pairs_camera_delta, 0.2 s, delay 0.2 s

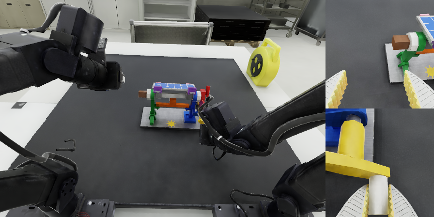R 167 80 630, -2 -1 100, 100 4 2, 14. L -145 -82 501, 13 -2 99, 99 3 -13, 49. Camera 522, 4 -76 -65

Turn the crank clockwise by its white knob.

R: position x=+5 y=-17 z=-4 rotation rx=+0.6 ry=+0.6 rz=+0.6 grip=-4 | L: position x=+0 y=+0 z=+0 rotation rx=-0.1 ry=-0.1 rz=+0.0 grip=+1
